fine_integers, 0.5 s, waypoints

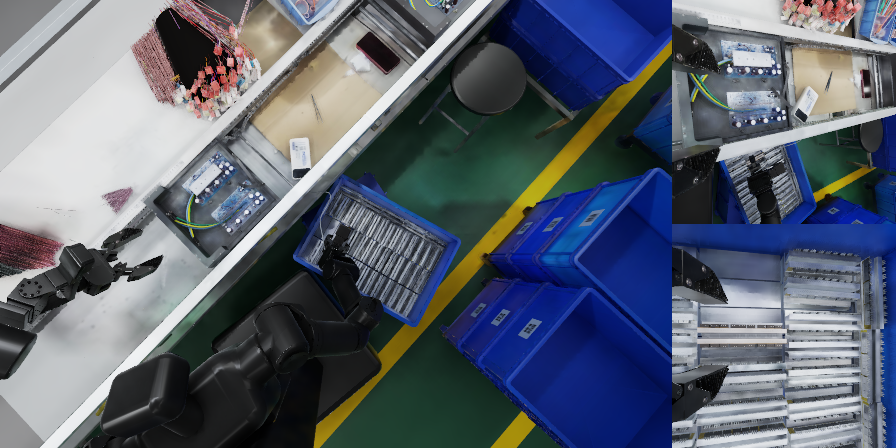R 109 -484 308, 13 -32 -94, -93 -36 -1, 36. L 368 -110 1014, 4 -64 -77, -100 -1 -4, 41. Camera 70 -437 1828, 7 -6 -100, -63 -77 0
10850,-48414,30790,24056,-16555,4312,3644,36840,-10960,101448,18306,-18385,7076,4114

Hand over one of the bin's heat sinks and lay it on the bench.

11203,-48515,27579,23970,-16505,4269,3656,36823,-10977,101455,18310,-18377,7080,4161
